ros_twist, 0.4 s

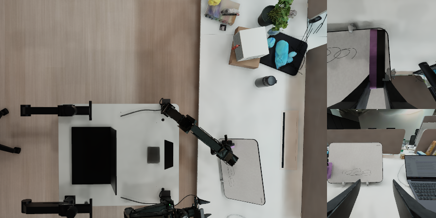R 251 -276 238, 98 11 -18, 11 -99 -1, 71. L 389 83 160, 43 8 -90, -7 100 6, 25. Camera -38 358 1996, 1 -3 -100, 100 0 1

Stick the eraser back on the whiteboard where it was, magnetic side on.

right_twist: {linear: {x: 0.001, y: -0.001, z: -0.001}, angular: {x: 0.00, y: 0.00, z: 0.00}}
right_gripper: {position: 0.072}
left_twist: {linear: {x: 0.000, y: 0.001, z: -0.001}, angular: {x: 0.00, y: 0.00, z: 0.00}}
left_gripper: {position: 0.000}
